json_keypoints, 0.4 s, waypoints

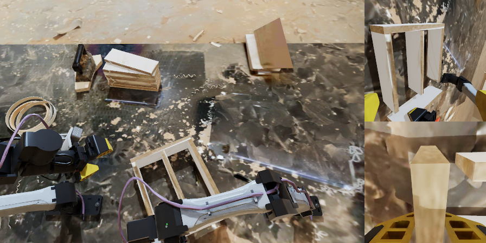R -107 32 99, -9 3 -100, 92 38 -7, 16. L 81 232 265, 34 -65 -68, 31 -61 73, 93. Camera -155 -11 859, 52 1 -85, 1 -100 -1
{"right": {"points": [-96.6, 28.8, 218.0, -123.9, 25.0, 99.8, -90.2, 38.8, 97.2]}, "left": {"points": [39.6, 309.8, 347.0, 98.4, 198.0, 306.5, 62.8, 266.4, 223.8]}}

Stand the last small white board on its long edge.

{"right": {"points": [-87.0, 28.8, 199.2, -95.8, 22.5, 79.3, -77.5, 30.5, 79.2]}, "left": {"points": [39.5, 310.2, 346.7, 98.5, 197.8, 307.3, 62.7, 266.7, 223.3]}}
